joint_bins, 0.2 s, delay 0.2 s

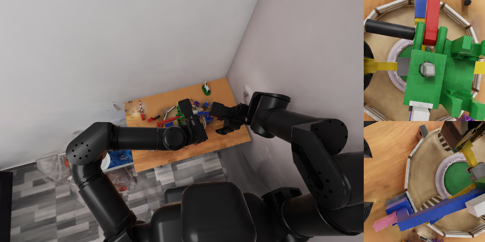R joints 11 -177 -2 -131 -115 -1 29, 372 -152 123, 11 26 -96, 94 -35 2, 52. L joints -109 25 -101 -125 179 -20 83, 362 -6 108, 21 3 -98, 19 -98 1, 16. Camera 163 52 908, 31 -4 -95, -15 -99 -1

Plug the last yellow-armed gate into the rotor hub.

128 128 128 128 128 128 128 141 128 127 128 130 128 128 129 95
